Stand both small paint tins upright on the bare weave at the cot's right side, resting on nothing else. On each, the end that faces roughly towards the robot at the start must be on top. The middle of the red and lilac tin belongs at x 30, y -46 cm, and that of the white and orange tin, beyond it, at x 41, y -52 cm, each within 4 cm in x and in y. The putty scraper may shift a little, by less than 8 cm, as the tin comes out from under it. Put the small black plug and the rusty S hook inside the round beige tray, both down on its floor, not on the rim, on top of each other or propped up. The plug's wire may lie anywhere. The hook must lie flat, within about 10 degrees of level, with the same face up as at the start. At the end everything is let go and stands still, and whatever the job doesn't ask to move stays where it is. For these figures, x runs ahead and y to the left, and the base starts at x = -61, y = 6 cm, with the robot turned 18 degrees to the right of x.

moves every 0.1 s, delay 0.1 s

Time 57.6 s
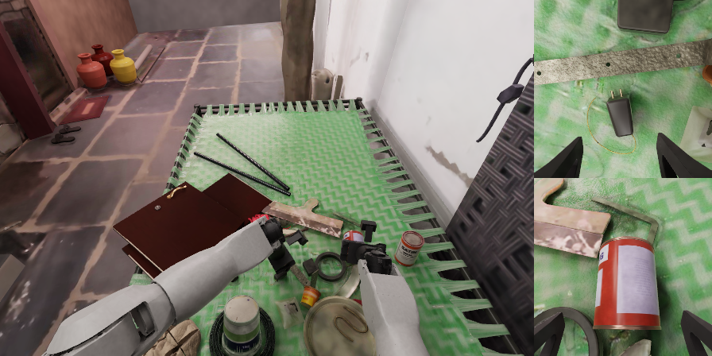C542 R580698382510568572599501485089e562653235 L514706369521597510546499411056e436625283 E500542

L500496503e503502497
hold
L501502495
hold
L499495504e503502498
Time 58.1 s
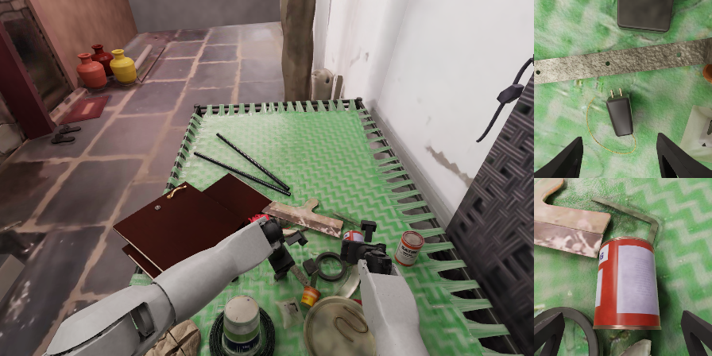C542 R580698382510568572599501485089e562653235 L514706368521597510546499411056e436626283 E500542

L500495503e503502497
L500497501e503502497
Le503503496
L500500498
L501502496
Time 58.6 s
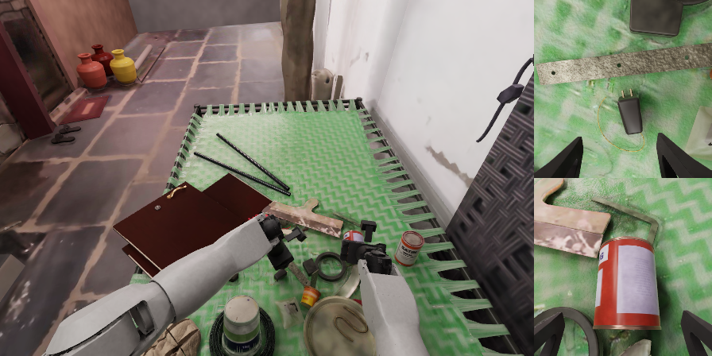C542 R580698382510568572599501485089e562653235 L514704370521597511546500411056e436625283 E500542

Le503502497
L500496503e503502497
L500496502e503502497
Le503503496
Le503503496
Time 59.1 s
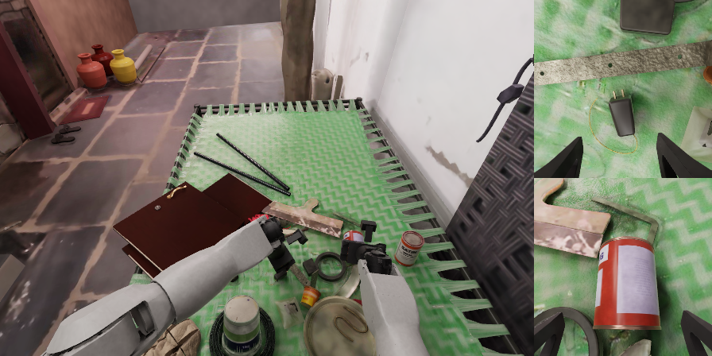C542 R580698382510568572599501485089e563653236 L514705370521597511546500411056e436626282 E500542

L500498500e503503496
R501503501499501500500 L499502500500498499500
R502507503498501500500 L499507500500495498500
R503516507496501501500 L500518497501491497500
R504520512495501501500e514495519 L500529492501489497500
R504522515496501501500e516494522 L505536486499491497500e512516483
R508522516497500500500 L506537485498492497500e512512487
